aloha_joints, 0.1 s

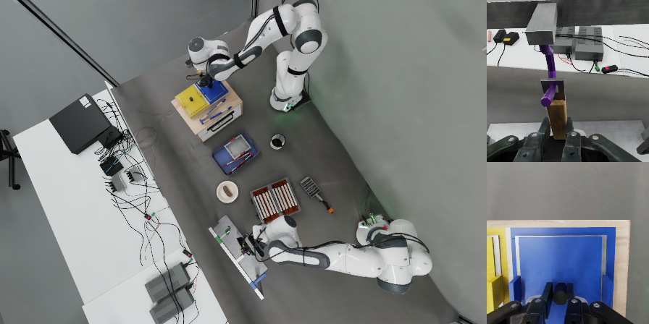R joints -20 -16 -8 -136 -4 120 60, 399 -730 269, -4 0 -100, -99 -14 4, 17. L joints -26 28 -6 -103 82 147 -106, 692 173 200, 77 12 -63, 15 -99 0, 18. Camera 563 -58 1479, -8 -15 -99, -86 50 0
[-0.461, 0.485, -0.109, -1.789, 1.437, 2.559, -1.848, 0.22, -0.341, -0.284, -0.146, -2.373, -0.073, 2.088, 1.040, 0.21]

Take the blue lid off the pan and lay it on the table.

[-0.463, 0.479, -0.109, -1.796, 1.435, 2.552, -1.848, 0.00, -0.340, -0.293, -0.143, -2.394, -0.075, 2.105, 1.043, 0.00]
